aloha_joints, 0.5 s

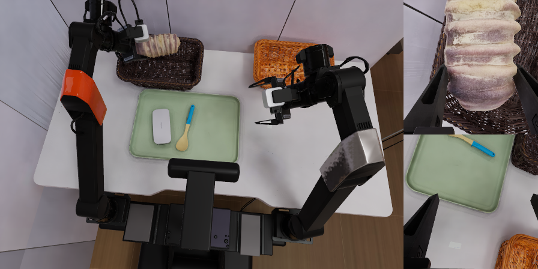R joints 16 108 -121 80 42 -90, 291 -128 240, 6 72 -69, 91 25 34, 93. L joints -2 137 -154 69 -29 69, 510 228 163, 46 -50 -73, -89 -27 -38, 64. Camera -41 2 872, 34 1 -94, 9 -100 2
[-0.038, 2.390, -2.681, 1.199, -0.507, 1.205, 0.68, 0.282, 1.880, -2.106, 1.388, 0.738, -1.562, 0.99]

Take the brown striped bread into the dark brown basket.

[-0.040, 2.459, -2.551, 1.118, -0.531, 1.307, 0.24, 0.282, 1.880, -2.106, 1.388, 0.738, -1.563, 1.00]
